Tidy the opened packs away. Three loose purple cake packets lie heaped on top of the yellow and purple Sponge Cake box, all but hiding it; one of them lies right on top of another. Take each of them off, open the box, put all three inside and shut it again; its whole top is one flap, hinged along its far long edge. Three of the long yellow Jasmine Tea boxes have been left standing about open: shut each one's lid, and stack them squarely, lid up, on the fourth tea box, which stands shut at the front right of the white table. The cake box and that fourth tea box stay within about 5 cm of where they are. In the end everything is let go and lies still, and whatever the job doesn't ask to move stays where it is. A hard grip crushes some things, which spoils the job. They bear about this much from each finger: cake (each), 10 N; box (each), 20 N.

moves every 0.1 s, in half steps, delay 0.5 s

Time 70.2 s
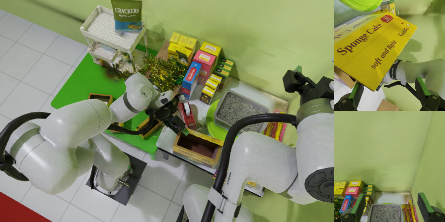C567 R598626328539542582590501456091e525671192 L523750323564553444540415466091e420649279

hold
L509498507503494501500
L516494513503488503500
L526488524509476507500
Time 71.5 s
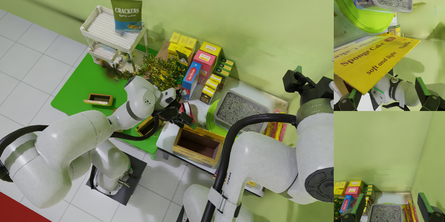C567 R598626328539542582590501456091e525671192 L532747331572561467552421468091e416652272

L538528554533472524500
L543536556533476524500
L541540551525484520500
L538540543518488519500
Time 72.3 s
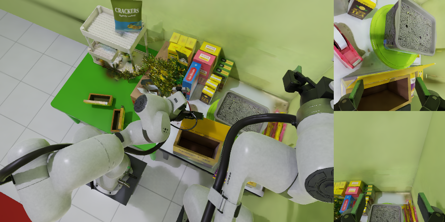C567 R598626328539542582590501456091e525671192 L538751347562576518577444470091e422654266

L484464448493510522500
L482478470498506516500
L484494491498502511500
L485510499498502511500
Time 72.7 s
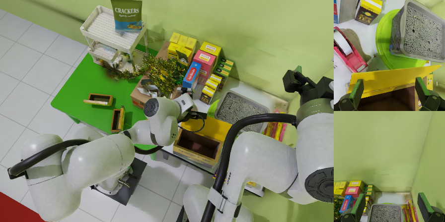C567 R598626328539542582590501456091e525671192 L541752346556581519582451469091e427654265

L486516503498502511500
L488518502498502511500
L493512503499500509500
L498506501
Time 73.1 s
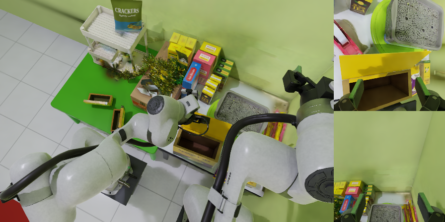C567 R598626328539542582590501456091e525671192 L541746339553584515582454467091e423659256

L504500499
L507496497
L507494497
L506494498
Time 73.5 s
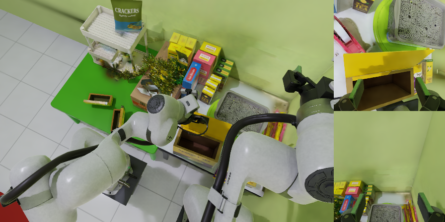C567 R598626328539542582590501456091e525671192 L539748340549586514584457467091e423660255

L504496499
hold
hold
hold
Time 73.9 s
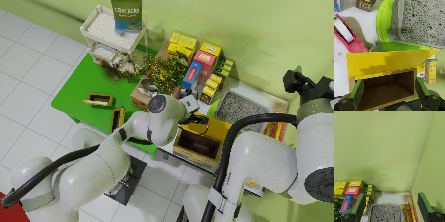C567 R598626328539542582590501456091e525671192 L539748340548587514585458467091e424660255

hold
L501502497498502501500e501498504
L510506486498502505500e502492512
L521510471495504508500e506482526
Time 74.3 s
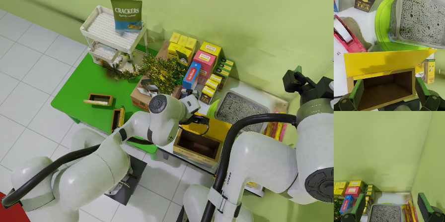C567 R598626328539542582590501456091e525671192 L539748340548586514584458467091e424660255

L535516450490506514500e513470544
L548524430486510518500e519458566
L560532411483512524500e529448587
L567538400483512528500e542442604
L571542389484512530500e553440617
L575544383484512532500e567442626
L577548381486512531500e580448632
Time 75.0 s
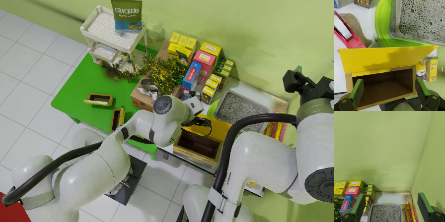C567 R598626328539542582590501456091e525671192 L541749335542590511587463466091e425658258

L579548382490510530500e594458635
L580550384491508527500e605468633
L579552388495508526500e614480630
L579554393498506522500e622492623
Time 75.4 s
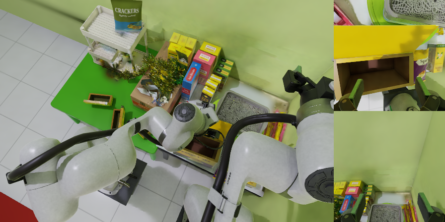C567 R598626328539542582590501456091e525671192 L547753323530595507590474464091e428653266

L579554399500506517500e625504613
L579556404502504512500e624514600
L573556412504502509500e621524587
L568556420505500507500e616530574
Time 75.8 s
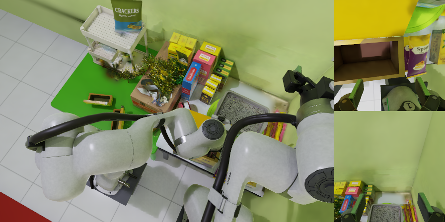C567 R598626328539542582590501456091e525671192 L556758308515599506591488461091e438647281

L563552429504500505500e607534562
L556546434e592534550
L544540442499502503500e576530537
L533534451e559524527
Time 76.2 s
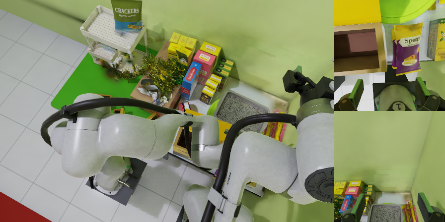C567 R598626328539542582590501456091e525671192 L565763296509599511591497459091e452647295

L520526462e541518517
L509520469
L505516473
L501514474
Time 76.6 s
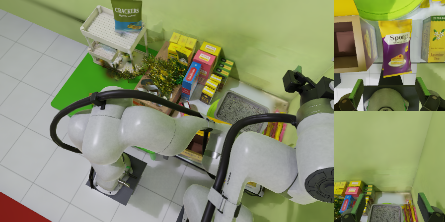C567 R598626328539542582590501456091e525671192 L573769289508598516592500460091e464650302

L501514474
L501514474
L500514478
L501510487
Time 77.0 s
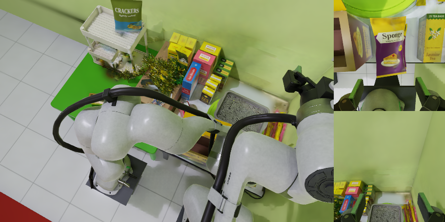C567 R598626328539542582590501456091e525671192 L576771287507598516592500461091e468652305

L503506497
hold
hold
hold
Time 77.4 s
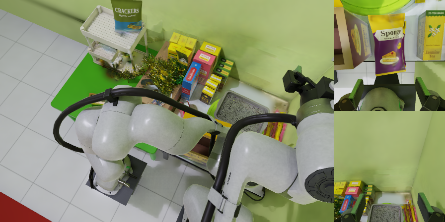C567 R598626328539542582590501456091e525671192 L576772284507599516591500460091e469652305

hold
hold
hold
hold
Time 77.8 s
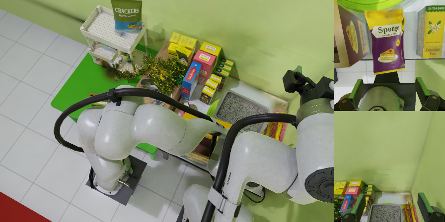C567 R598626328539542582590501456091e525671192 L577773284506599515591500459091e470653305

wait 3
L498520501
L498540501
L497562499
L499580496
L502588493
L505590490495498498500
L504582488494498496500
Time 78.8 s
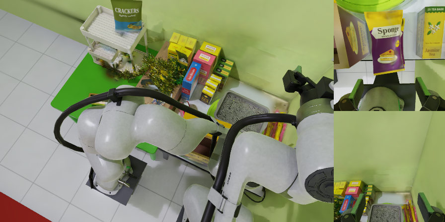C567 R598626328539542582590501456091e525671192 L577773285507598516591501458091e472653306

L506572487494498496500
L506554487496496495500
L504542488496496495500
L506526489496498495500
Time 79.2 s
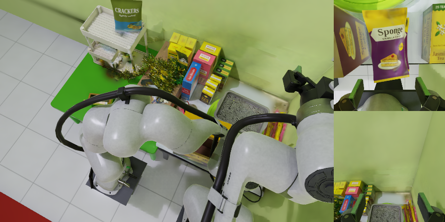C567 R598626328539542582590501456091e525671192 L576783286505598518591503458091e477656308

L508514488493498494500
L509508490493498494480
L507506491496498495480
L507506491496498495484
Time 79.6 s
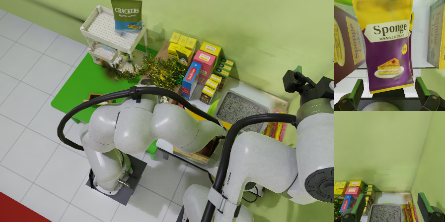C567 R598626328539542582590501456091e525671192 L576791285505598518591503458091e481659310

L505506492496498495495
L503508492497498497500
L500508494
L498508494
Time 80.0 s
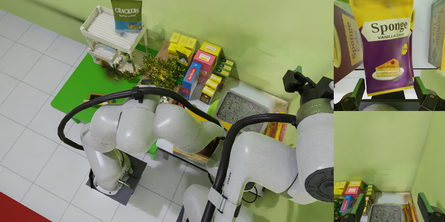C567 R598626328539542582590501456091e525671192 L576793285505598517591503458077e482660310

L497506497
L495504498
L496502500
hold
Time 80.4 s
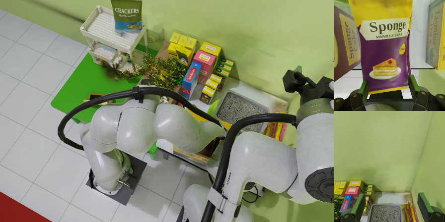C567 R598626328539542582590501456091e525671192 L577793284506598516591501459072e483660310

hold
hold
L501480504
L502462506
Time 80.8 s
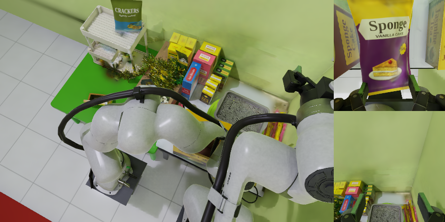C567 R598626328539542582590501456091e525671192 L577794284507599516591500459072e483661310

L505440509
L509422512
L512396519
L512378525
L511366528500506504500
L508362527498510507500
L502354523494522511500
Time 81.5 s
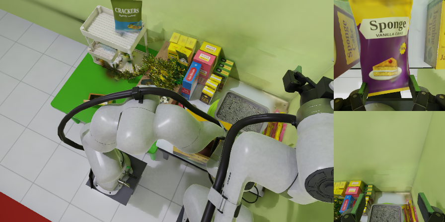C567 R598626328539542582590501456091e525671192 L578791284508598516592499460072e481659310

L498348516488532513500
L494348511485542516500
L490350506483548517500
L479368508483554517500
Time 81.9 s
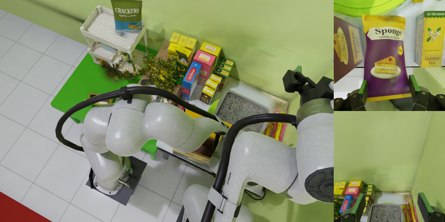C567 R598626328539542582590501456091e525671192 L582775287509598516591498459072e474655308

L471386509484558515500
L457414516485560512500
L447434523488560509500
L436456529491562505500
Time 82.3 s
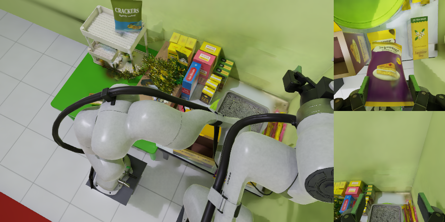C567 R598626328539542582590501456091e525671192 L583755290506599510584500445072e466651305

L425472533494562502500
L416486538498562501500
L411492542499560498500
L414494544500560496500
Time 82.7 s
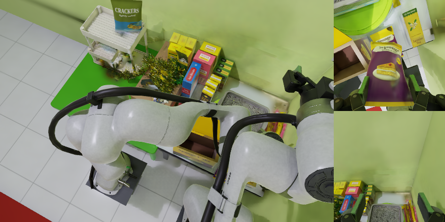C567 R598626328539542582590501456091e525671192 L580742294504600503566500425072e460649301

L418494544500560494500
L420496543501560491500
L423498538499560492500
L424498536498560490500
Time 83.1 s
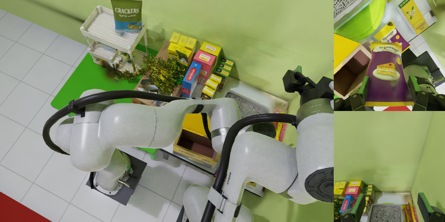C567 R598626328539542582590501456091e525671192 L571739300503600500541499409072e451647296

L427500532498560490500
L444498517497546493500
L451498512497540493500
L458498508498538494500
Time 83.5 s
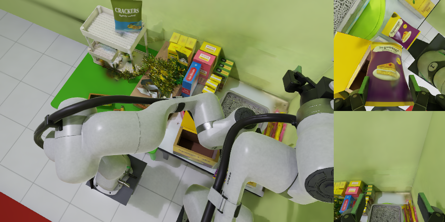C567 R598626328539542582590501456091e525671192 L562739308505600500518500402072e443646290

L462500506496536495500
L465500505496532495500
L472500500494528496500
L477498496494524496500
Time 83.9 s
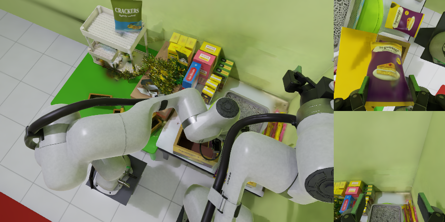C567 R598626328539542582590501456091e525671192 L553740315508600500493500400072e435646285

L478498493494522496500
L480498493494520496500
L481498494496520495500
L483498494496518495500
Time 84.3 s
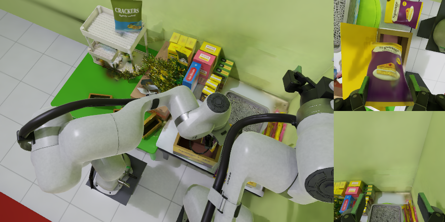C567 R598626328539542582590501456091e525671192 L547740319509600499477501403072e430647284

L488498490494514496500
L492496486494510496500
L495496482494508496500
L497496482494508496500
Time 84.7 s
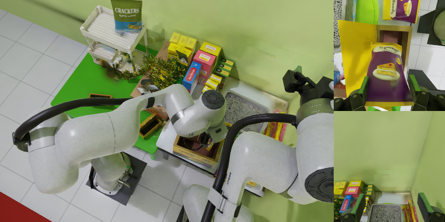C567 R598626328539542582590501456091e525671192 L545740320509600499471501404072e428647284

L499498481495508498500
L500498483495508498500
L499498485495506498500
L498498490
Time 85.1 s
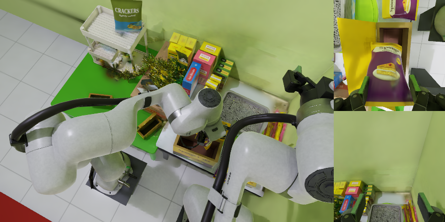C567 R598626328539542582590501456091e525671192 L543740322510600499467502406072e427647283

L498498494
hold
hold
hold
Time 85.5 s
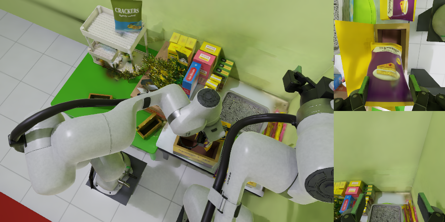C567 R598626328539542582590501456091e525671192 L544740320511599497465501406072e426647283

hold
L502504499499500496500
L504506499497500493500
L507510497494500485500
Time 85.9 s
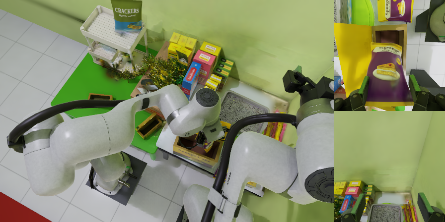C567 R598626328539542582590501456091e525671192 L543740319512599496464500407072e425648282

L514512497491498478500
L513512499493498477500
L511510500495500481500
L504506500499500485500
L504502500501500491500
L504512500
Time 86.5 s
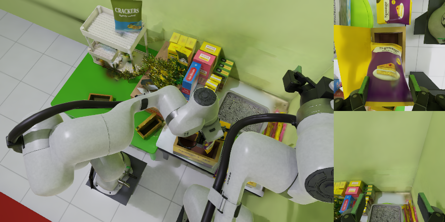C567 R598626328539542582590501456091e525671192 L544741318515599493464499407072e425648282

L505522502
L505528502
L505530502
L507522502
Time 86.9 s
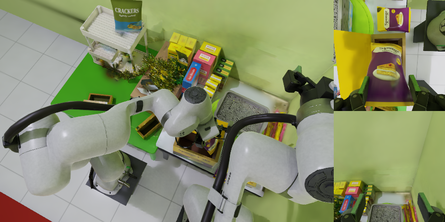C567 R598626328539542582590501456091e525671192 L545742318524597490464499407072e422648282

L510522503
L511520502
L513520501
L513522501
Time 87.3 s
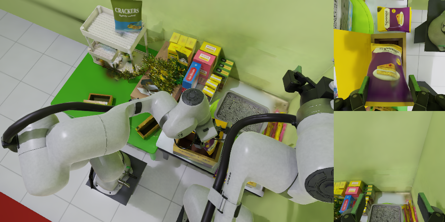C567 R598626328539542582590501456091e525671192 L545744318525596490464500407072e422648282

L513524501
L511522502
L511518500
L511512500
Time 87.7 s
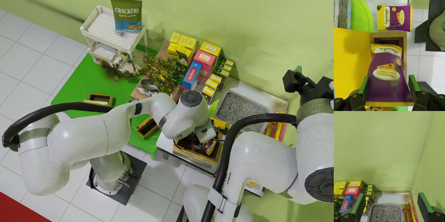C567 R598626328539542582590501456091e525671192 L544747318525596490464500407072e422648283

L513508499
L513506499
L513504499
L511504500
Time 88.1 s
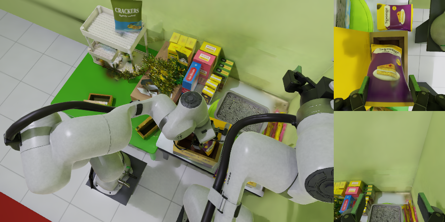C567 R598626328539542582590501456091e525671192 L544750318525596490464500407072e423648284

L508504499
L506502500
hold
hold
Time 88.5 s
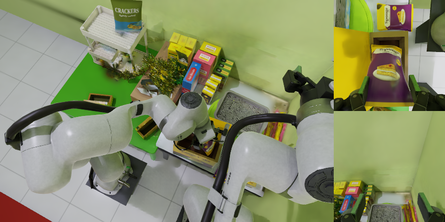C567 R598626328539542582590501456091e525671192 L545750318525596490464500407072e424647284

L502496499
L502496499
L502496499
L502496499
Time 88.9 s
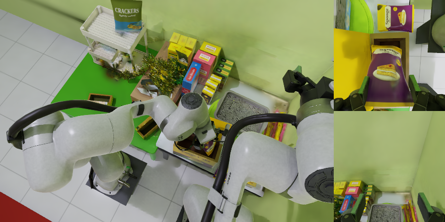C567 R598626328539542582590501456091e525671192 L546751318525596490464500407072e425647285

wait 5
L500518500
L504536499
L507558497
L507574497
L507584495
L507586495
L505580496
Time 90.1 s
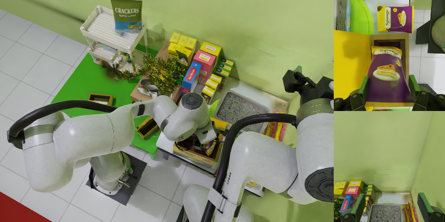C567 R598626328539542582590501456091e525671192 L546751318526596490464500407072e425647285

L505574496
L500562496
L499552496
L495534498
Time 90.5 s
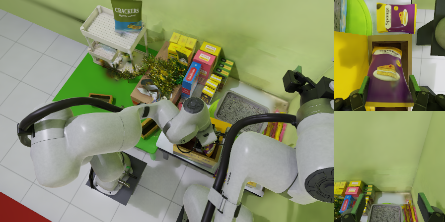C567 R598626328539542582590501456091e525671192 L548760317525596490465500406072e431646288

L493520498
L494510500501502497519
L494506500501502497519
L494506500502502499516
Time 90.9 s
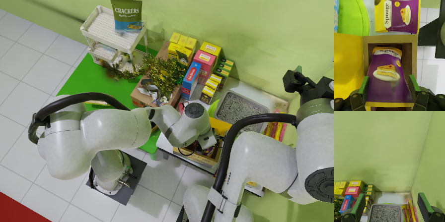C567 R598626328539542582590501456091e525671192 L549769317525596490465499406072e438645292

L491506499502502499505
L492504501
L494502502
L496500501
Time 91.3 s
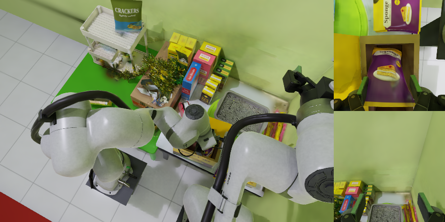C567 R598626328539542582590501456091e525671192 L550772316525596489465499406080e441645294

hold
hold
hold
hold
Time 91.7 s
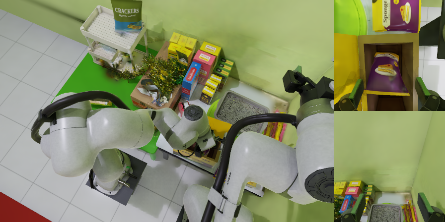C567 R598626328539542582590501456091e525671192 L549773316525596490464500407091e441645294

L500474500
L498454501
L503436492500492500500
L509424484499484503500
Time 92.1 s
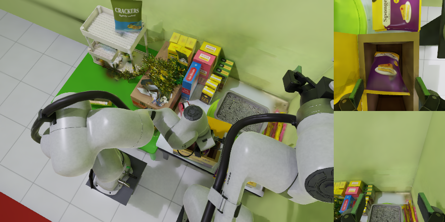C567 R598626328539542582590501456091e525671192 L549773316525596490464500407091e440645294

L519438471498468505500
L528458461499456509500
L531480458498450511500
L534494461499446513500
L537498469498444511500
